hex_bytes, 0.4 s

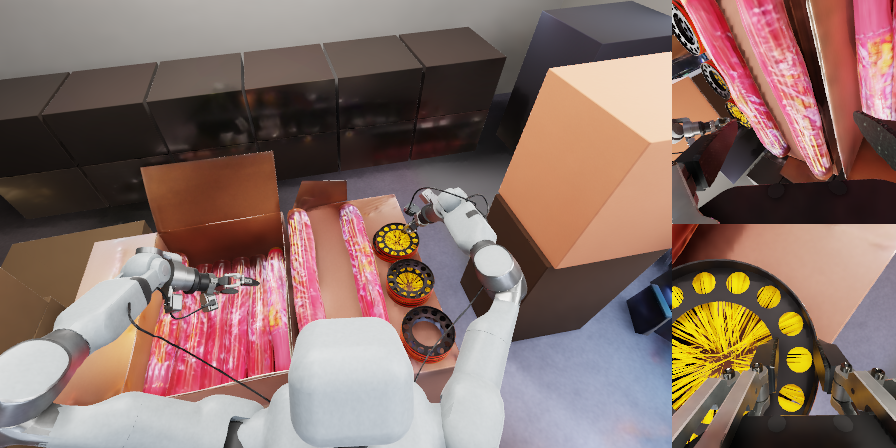R 241 1048 879, -34 88 34, 69 -1 72, 31. L -291 883 529, 63 71 31, -77 62 13, 99. Camera 1839, -3 75 66, 100 3 0

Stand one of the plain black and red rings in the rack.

A3F6F756F71F8BE691FFF800800800800800800008
